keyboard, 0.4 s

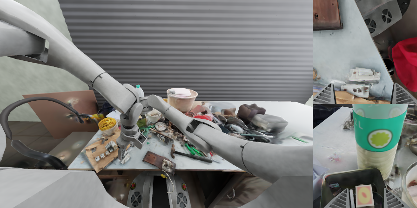R -148 448 691, -26 64 72, 94 -1 35, 46. L -173 496 335, -22 97 11, -45 0 -89, 84. Base. Camera 598, 0 46 89, 100 -1 0

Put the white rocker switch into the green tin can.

R> d2 r9 s5
